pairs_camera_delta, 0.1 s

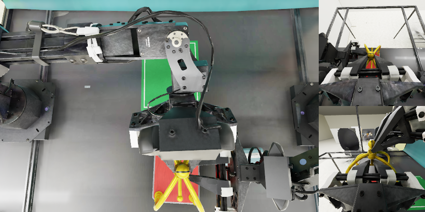R 46 122 406, -100 -2 6, 3 -97 24, 8. L 38 102 356, 7 89 45, -100 5 4, 21. Camera 680, -4 -23 -97

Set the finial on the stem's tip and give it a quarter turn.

R: position x=+0 y=+0 z=+0 grip=-8 | L: position x=-1 y=+1 z=+1 rotation rx=-0.3 ry=-2.3 rz=-9.7 grip=-21
